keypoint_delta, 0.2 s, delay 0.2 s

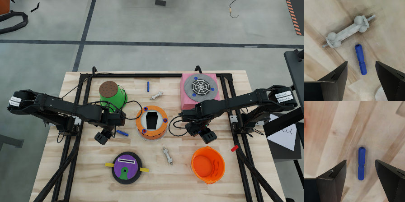R 234 861 242, 5 99 -11, -42 12 90, 39. L -210 860 246, 16 99 3, 57 -11 81, 39. Camera 919, -2 90 44, 100 2 0

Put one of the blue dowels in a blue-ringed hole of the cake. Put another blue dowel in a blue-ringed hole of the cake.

R500500500502499496498500504 L504501514490505493497496478
